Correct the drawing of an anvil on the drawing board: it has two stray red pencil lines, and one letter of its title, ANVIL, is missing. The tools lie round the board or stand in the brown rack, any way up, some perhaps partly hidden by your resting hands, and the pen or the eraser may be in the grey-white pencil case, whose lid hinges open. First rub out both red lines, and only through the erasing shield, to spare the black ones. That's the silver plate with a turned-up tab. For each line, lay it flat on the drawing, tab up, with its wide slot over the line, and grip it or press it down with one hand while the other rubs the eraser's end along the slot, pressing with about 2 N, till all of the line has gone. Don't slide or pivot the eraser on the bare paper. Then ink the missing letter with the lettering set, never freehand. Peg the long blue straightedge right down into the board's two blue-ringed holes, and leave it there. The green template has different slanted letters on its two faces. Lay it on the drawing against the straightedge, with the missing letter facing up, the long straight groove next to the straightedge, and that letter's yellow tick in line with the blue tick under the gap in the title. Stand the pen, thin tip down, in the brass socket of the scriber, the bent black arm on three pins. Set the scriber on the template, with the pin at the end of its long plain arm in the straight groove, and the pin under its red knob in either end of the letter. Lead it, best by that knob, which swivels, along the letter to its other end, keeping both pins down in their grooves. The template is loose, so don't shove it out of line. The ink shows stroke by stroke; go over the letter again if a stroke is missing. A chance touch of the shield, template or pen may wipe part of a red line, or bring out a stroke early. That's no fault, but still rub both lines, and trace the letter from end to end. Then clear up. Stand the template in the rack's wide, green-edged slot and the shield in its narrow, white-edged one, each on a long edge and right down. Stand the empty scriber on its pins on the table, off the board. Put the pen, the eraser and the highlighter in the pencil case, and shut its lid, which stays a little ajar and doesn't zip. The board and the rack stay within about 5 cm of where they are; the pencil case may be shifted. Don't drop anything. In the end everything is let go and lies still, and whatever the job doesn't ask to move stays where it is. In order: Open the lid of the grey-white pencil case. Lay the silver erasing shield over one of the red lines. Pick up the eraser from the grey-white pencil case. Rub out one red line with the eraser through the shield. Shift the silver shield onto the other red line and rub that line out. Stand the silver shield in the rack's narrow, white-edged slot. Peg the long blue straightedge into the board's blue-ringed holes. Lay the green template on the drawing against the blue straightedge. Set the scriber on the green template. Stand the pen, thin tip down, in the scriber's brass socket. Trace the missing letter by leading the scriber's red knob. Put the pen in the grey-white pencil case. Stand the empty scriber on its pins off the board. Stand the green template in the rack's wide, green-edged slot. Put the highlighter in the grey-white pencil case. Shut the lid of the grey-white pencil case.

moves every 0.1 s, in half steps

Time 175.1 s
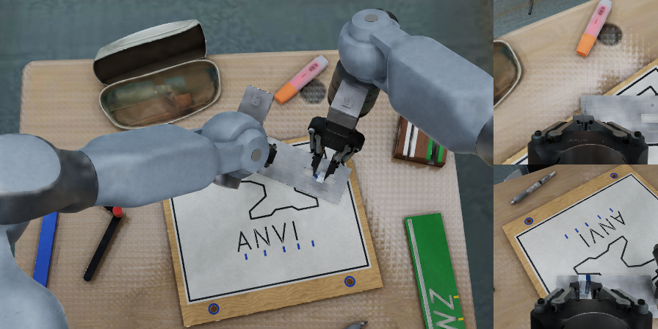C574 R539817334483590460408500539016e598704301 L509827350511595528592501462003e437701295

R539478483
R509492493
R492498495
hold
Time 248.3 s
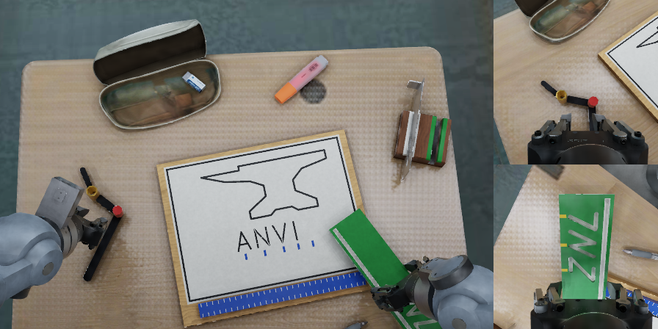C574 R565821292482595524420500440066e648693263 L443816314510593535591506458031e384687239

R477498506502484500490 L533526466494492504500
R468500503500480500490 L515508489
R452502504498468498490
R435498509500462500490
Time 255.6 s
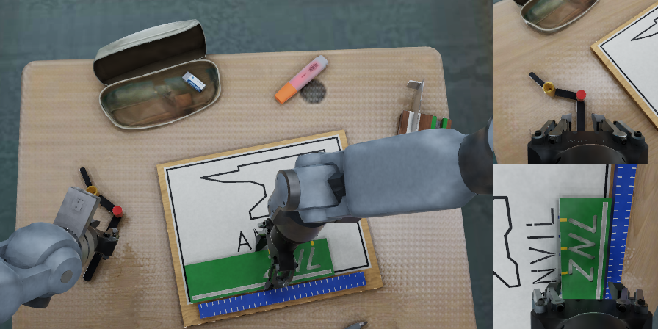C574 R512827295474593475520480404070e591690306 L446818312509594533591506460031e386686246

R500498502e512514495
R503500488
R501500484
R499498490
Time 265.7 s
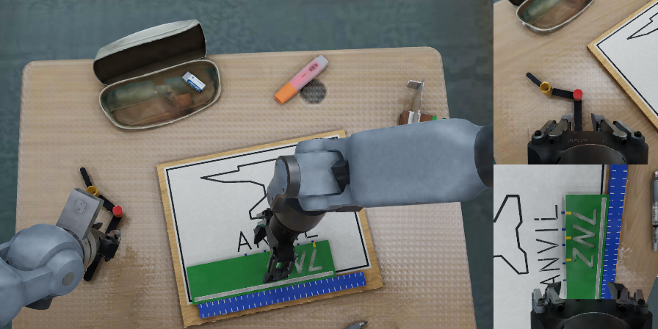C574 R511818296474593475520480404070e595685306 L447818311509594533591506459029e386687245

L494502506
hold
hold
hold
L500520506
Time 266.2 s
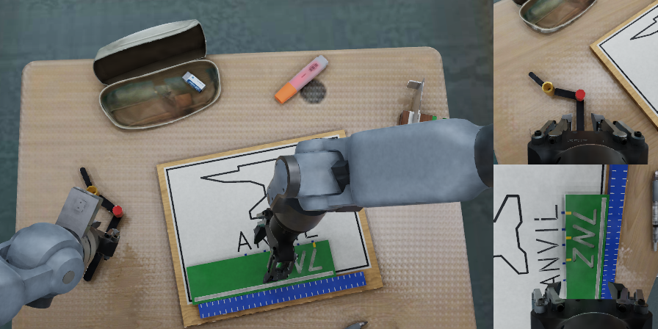C574 R511818296474593475520480404070e595685306 L446819312508594533591507459029e386687246

L501534512
L499536510500498500500
L497530508
L498526506
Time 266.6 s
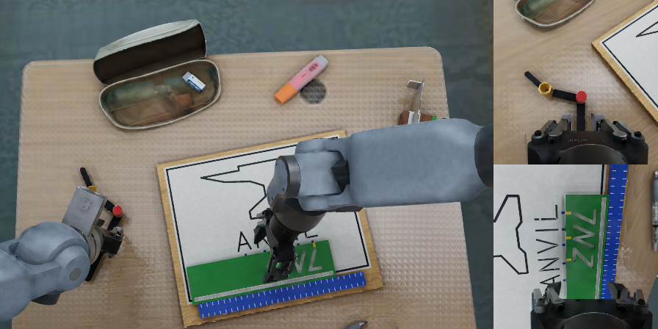C574 R511818296474593475520480404070e595685306 L446824313508594534591507460029e388690250

L498520506
L498516504
L500512502
L500512502
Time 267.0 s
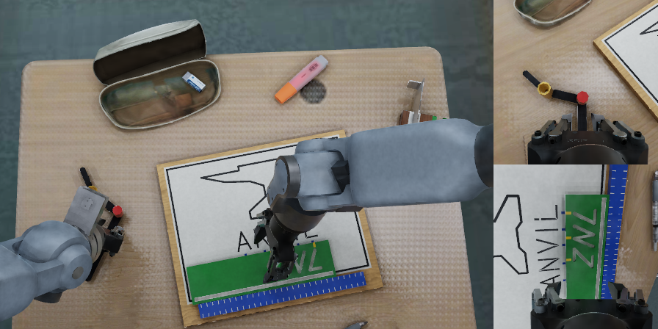C574 R511818296474593475520480404070e595685306 L446828315508594534591507460029e390692252

L502514502
L502516504
L500512502
L498504500500498500476
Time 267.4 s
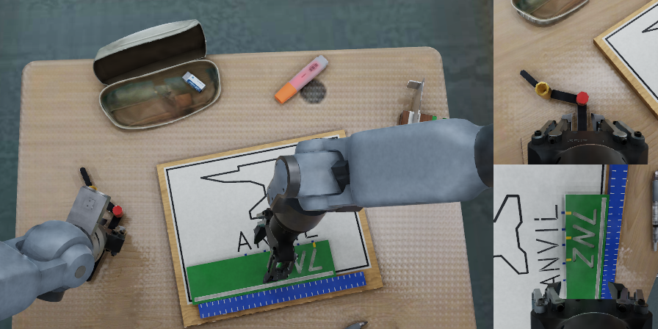C574 R511818296474593475520480404070e595685306 L446830315507594534592507460025e390693254

L500502500500498500476
L500500500500500500485
L502500500500500500493
L502500500500500500493
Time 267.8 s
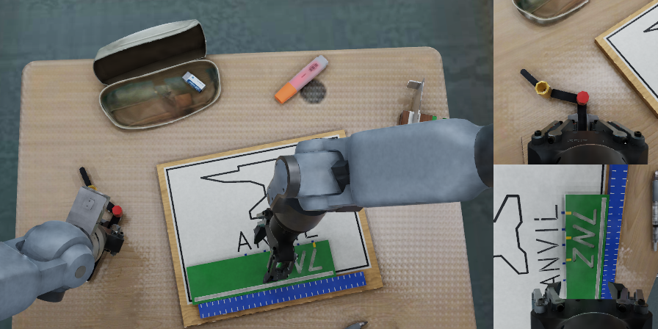C574 R511818296474593475520480404070e595685306 L446830315507594534592507461014e390693253

L502500500500500500493
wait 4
L500480500
L500460500
L500446506
L502446506
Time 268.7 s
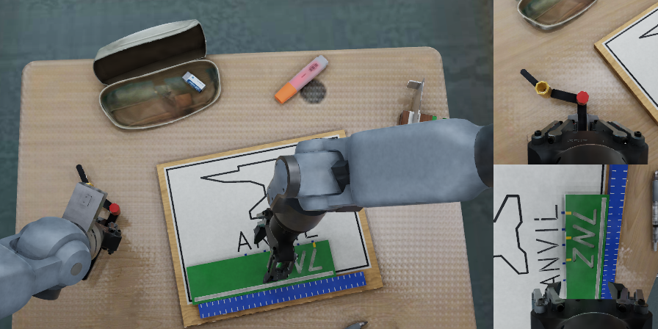C574 R511818296474593475520480404070e595685306 L446823315507594533592507461014e389690251

L502466504
L502486504
hold
L498498502
L498498502
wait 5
R528490502 L530498496500506498490
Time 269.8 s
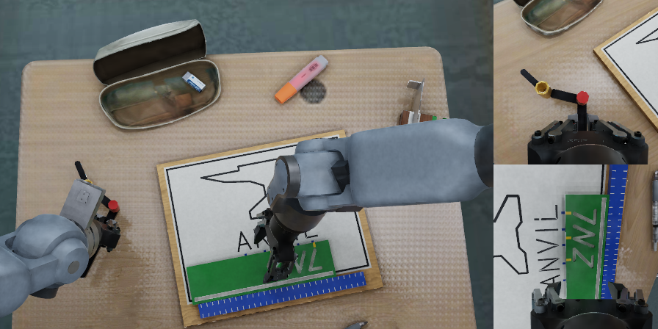C574 R512818296474593474520479404070e596684306 L447820315507594534592507461014e388688250

R554480502 L559496491500512498490
R566478507 L575496488498516498490
R560476503 L575498486498516498490
R562476503 L575498488500516498490
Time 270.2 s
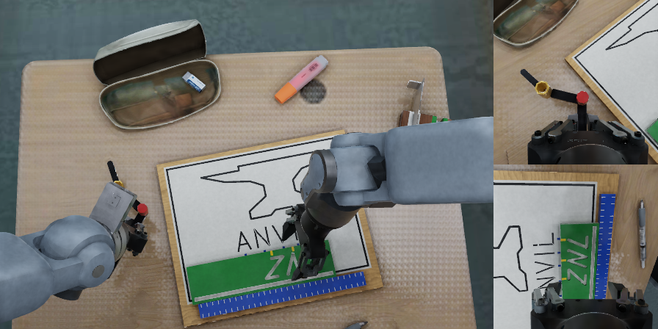C574 R525814297474593475520479404070e605678303 L460819313512594532587506452014e391690256

R562478503 L574498484498516498490
R562478503 L573498486498514498490
R564476503 L575498488498514498490
R562476503 L576498484498516500490
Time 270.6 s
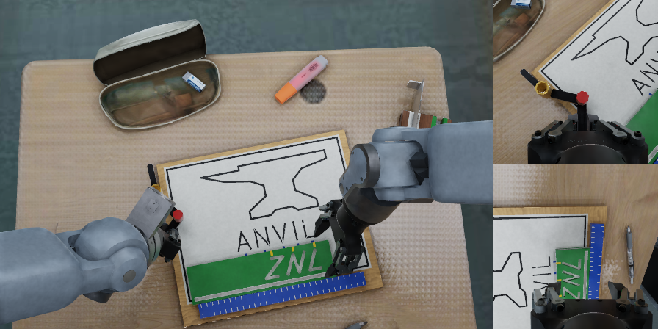C574 R538809298474593475520479404070e614672298 L475819311516594530582505443014e396693263

R562478503 L573498486498514500490
R562478503 L576498484498514498490
R562478505 L571498486498516498490
R562476505 L571498486498516498490
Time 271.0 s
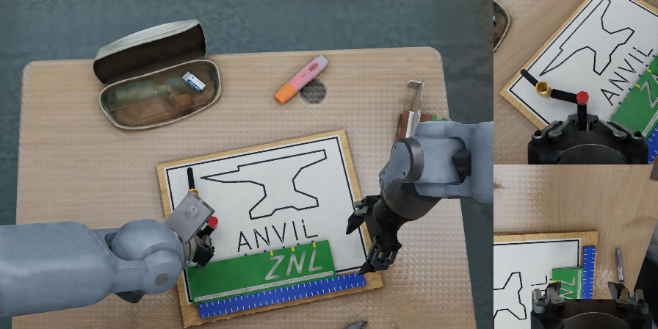C574 R549805298474593474520479404070e622667293 L488818309519594528576504435014e401695270

R564476505 L573498486498514498490
R562478505 L571498486498514498490
R534488505 L569498487500514498490e548502548
R508496503 L569500489500514500490e554500550
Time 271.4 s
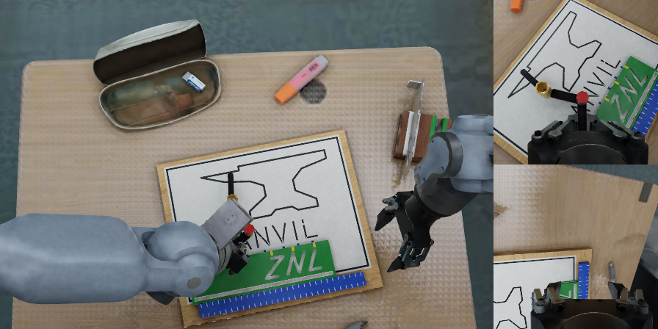C574 R560802299474593475520479404070e629663287 L504817305524594525568502427014e411698279

Re506506496 L567498491500514500490
Re506506496 L567498491498514500490
L569500489498514500490
L569500491500514498490
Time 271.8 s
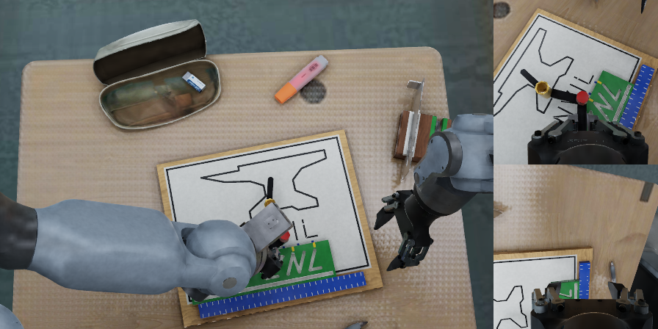C574 R560801299474593475520480404070e630663287 L517817303526594522561501421014e420699286

L539500495500508500490e544484532
L531502494500506500490e544478532
L534504499500508500490
L537506495498508500490
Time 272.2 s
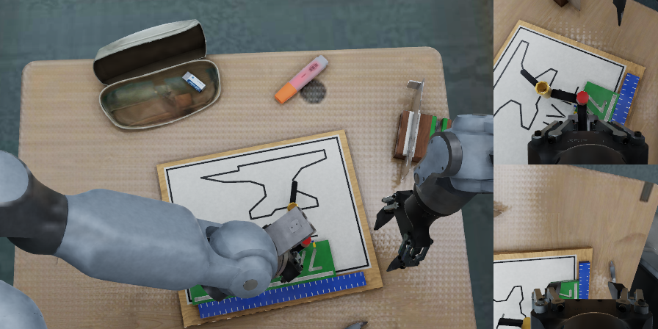C574 R560801299474593475520480404070e630664287 L526817302528594520556501417014e428697292

L528506498
L520504498500504500490e531486518
L510510497e527482516
L502514502
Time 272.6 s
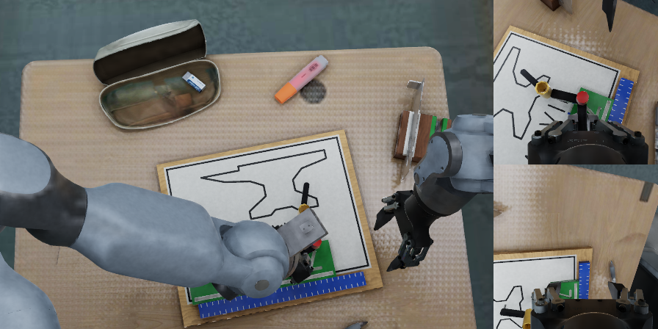C574 R560801299474593475520480404070e630664287 L530818302528594519554501416014e434696295

L502518500
L504518498
L502518498
L502516498e513498507
